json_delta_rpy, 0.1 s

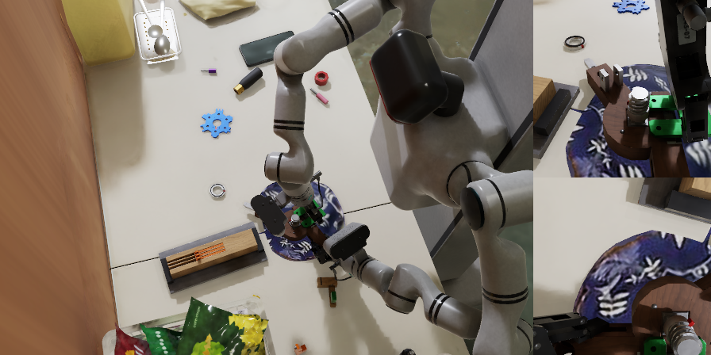R 211 -12 51, -24 -10 -97, 40 -92 0, 52. L 201 63 23, 28 -65 -70, -92 -39 0, 29. Camera 436 542 1385, -9 -44 -89, -98 21 0

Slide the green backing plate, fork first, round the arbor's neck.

{"right": {"position": {"x": 1.2, "y": -0.3, "z": 0.2}, "rotation": {"roll": 0.0, "pitch": -0.2, "yaw": -0.1}, "grip": 0.16}, "left": {"position": {"x": 0.1, "y": -0.4, "z": -0.6}, "grip": 0.00}}
